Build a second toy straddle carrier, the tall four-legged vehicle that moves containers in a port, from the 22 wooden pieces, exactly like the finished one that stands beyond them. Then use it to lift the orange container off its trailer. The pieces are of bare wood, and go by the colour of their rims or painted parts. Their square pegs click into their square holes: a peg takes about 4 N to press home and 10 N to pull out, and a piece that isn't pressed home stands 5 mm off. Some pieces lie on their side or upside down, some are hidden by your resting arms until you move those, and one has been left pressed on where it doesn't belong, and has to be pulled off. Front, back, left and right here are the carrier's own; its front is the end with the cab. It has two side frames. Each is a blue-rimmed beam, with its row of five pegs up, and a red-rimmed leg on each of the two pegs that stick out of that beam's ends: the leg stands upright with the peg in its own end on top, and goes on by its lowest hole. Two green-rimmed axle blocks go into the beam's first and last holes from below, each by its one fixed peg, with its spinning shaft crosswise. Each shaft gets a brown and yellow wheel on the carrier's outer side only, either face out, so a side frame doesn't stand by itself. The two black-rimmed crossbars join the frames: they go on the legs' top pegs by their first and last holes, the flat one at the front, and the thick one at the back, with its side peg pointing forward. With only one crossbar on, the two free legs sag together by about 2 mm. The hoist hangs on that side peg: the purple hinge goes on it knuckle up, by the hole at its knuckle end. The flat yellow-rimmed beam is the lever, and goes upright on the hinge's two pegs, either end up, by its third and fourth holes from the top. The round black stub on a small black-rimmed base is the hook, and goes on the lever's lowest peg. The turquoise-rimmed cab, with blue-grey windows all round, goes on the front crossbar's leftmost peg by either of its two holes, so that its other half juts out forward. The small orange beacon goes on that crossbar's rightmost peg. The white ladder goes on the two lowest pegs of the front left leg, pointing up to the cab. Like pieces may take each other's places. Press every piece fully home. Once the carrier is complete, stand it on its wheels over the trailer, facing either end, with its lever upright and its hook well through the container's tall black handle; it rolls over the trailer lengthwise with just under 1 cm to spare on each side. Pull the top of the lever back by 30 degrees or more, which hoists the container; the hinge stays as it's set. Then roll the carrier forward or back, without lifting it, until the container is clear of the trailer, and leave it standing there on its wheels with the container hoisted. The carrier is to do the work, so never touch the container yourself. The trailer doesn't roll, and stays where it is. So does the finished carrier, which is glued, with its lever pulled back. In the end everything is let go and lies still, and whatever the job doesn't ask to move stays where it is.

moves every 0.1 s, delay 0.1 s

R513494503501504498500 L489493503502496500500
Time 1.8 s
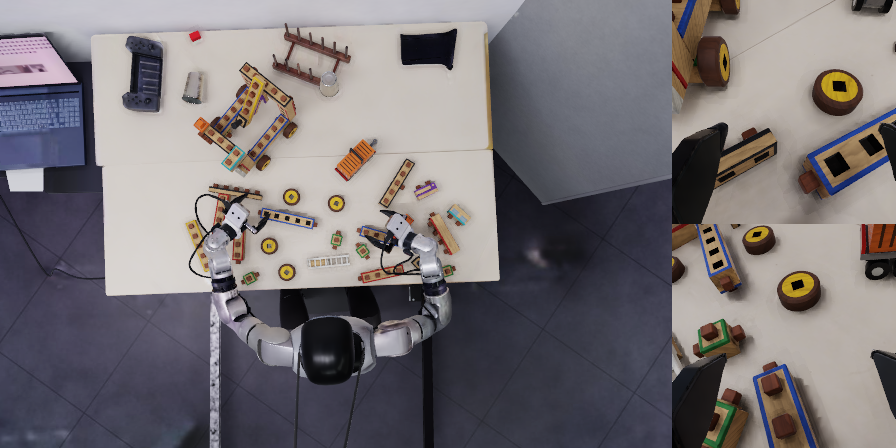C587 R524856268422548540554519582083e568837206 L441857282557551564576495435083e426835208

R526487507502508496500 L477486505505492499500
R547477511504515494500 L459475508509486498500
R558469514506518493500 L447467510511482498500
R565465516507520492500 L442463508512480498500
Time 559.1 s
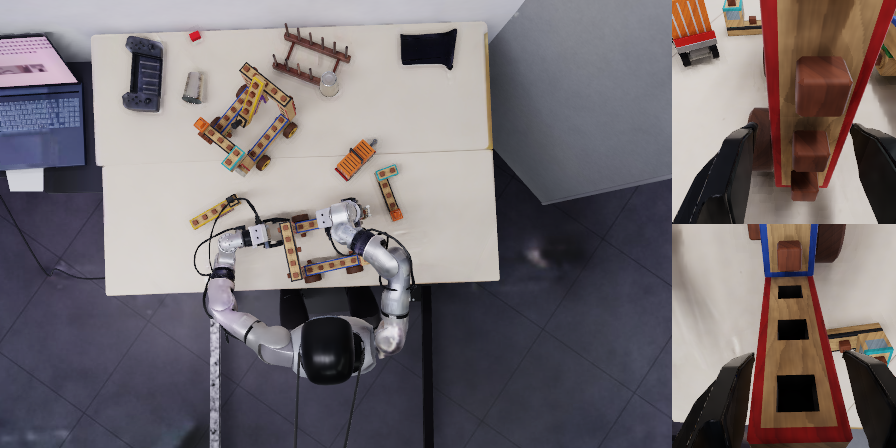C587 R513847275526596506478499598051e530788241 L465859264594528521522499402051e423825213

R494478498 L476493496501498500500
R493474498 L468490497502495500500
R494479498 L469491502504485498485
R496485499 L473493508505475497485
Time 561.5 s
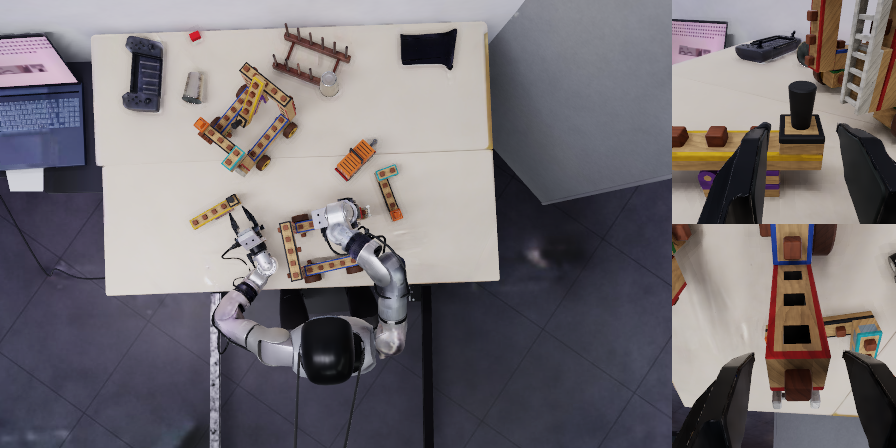C587 R511837274526596506479500598051e526781238 L424857278450502586586500550037e425836204

L501498500
L501498500
L501498500
hold
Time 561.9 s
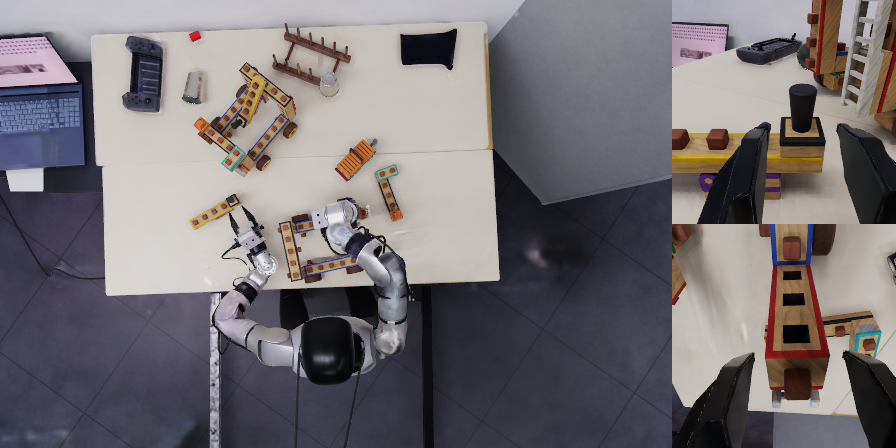C587 R511837274526596506478500598051e525781238 L424856278450501586586500550037e425836205

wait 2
L500500503
L499501506
L494501513
L489500518
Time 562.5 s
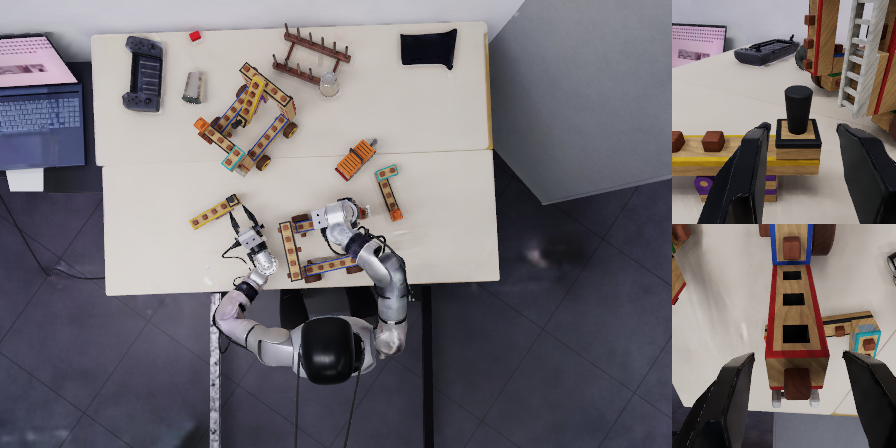C587 R511837274526596506478500598051e525780238 L424856281450501587587500550037e426837206

L487500518
L487501516
L490501512
L491500509
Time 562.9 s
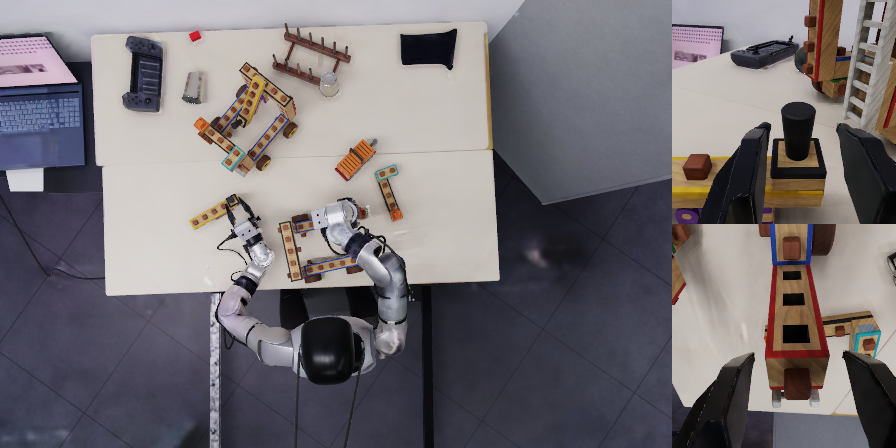C587 R511837274526596506478500598051e525780238 L421856285450501587587500550037e427837208

L494499505500499499464
L497499503500500499464
L499499502500500499478
L499499502500500500484
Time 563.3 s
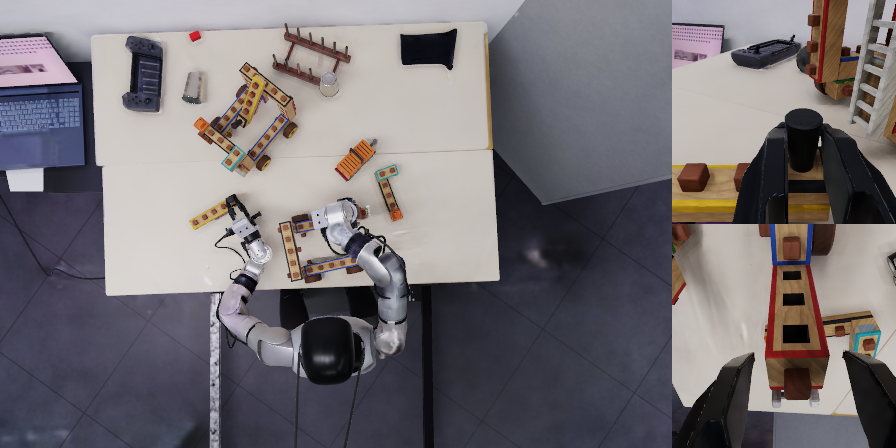C587 R511837274526596506478500598051e525780238 L420857286450501587587500550017e428837209

L499499502500500500484
L499499501500500500484
hold
hold
